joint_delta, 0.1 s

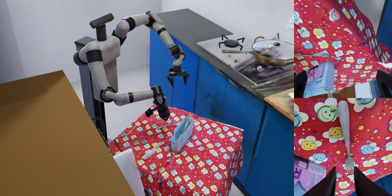R joints -34 15 -49 -91 -117 -73 -21, 426 53 84, 12 27 -96, -70 70 11, 23. L joints -59 81 -74 -110 -118 -37 14, 374 305 184, 30 -21 -93, 57 82 0, 89. Camera 1190 -1269 1278, -47 68 -56, 82 57 0

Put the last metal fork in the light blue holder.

R460526403489407574595501 L500500500500500500500499
